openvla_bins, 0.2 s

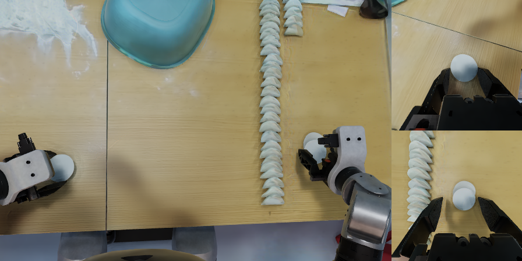R 240 42 717, -18 -39 90, 98 -2 19, 65. L -248 69 651, 47 -12 87, 38 92 -8, 48. Camera 703, 15 -13 -98

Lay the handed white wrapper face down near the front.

128 128 128 128 127 128 203 128 128 128 128 128 128 144
